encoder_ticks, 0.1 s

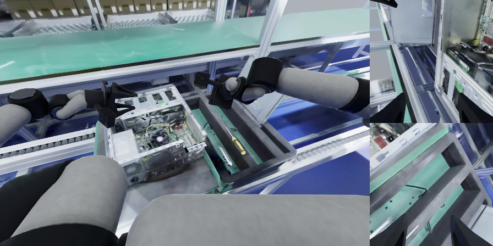R joints -54 49 -58 -129 26 60 -7, 523 -43 351, 60 29 -74, 79 -30 53, 40. L joints 20 85 30 -116 -12 -57 -16, 467 238 377, 44 -81 -39, -18 34 -92, 48. Torso joints 705. Base. Camera 63 62 693, 69 0 -72, 0 -100 0
1436,2600,1389,582,2339,2730,1963,40,2271,3013,2394,733,1913,1400,1862,48,705,0,0,2048

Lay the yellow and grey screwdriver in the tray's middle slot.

1463,2640,1429,565,2399,2730,1978,40,2271,3013,2394,733,1913,1400,1862,49,705,0,0,2048
